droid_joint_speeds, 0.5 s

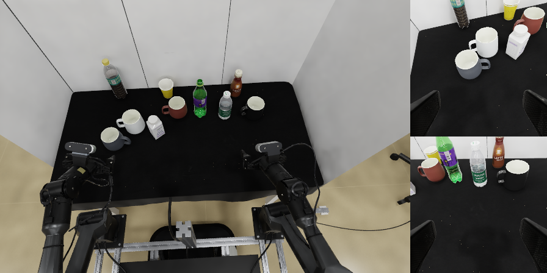R joints 12 32 -17 9 22 -5, 208 -256 222, 82 22 -53, 20 -98 -9, 101. L joints 6 31 -30 -9 44 21, 197 306 245, 73 -3 -68, -14 -98 -11, 101. Camera -132 -44 977, 47 -3 -88, -5 -100 1

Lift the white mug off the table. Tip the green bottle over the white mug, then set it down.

[0.21, 0.70, -0.03, 0.10, -0.74, -0.03, 0.00, 0.03, 0.55, -0.17, -0.24, -0.15, 0.43, 0.00]
